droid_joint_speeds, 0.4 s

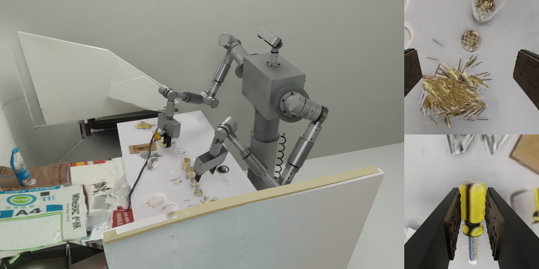R joints 129 -111 -81 -87 1 109 -3, 469 -180 45, 16 5 -99, 34 -94 1, 18. L joints 58 96 -82 -114 -39 114 19, 406 257 154, 11 -32 -94, -94 -34 1, 78. Camera 858 1476 1267, -28 -78 -56, -94 34 0

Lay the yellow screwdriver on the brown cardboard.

[0.44, 0.23, 0.30, 0.57, 0.00, -0.12, 0.02, 0.81, 0.00, 0.00, 0.00, 0.00, 0.00, 0.00, 0.00, 0.00]
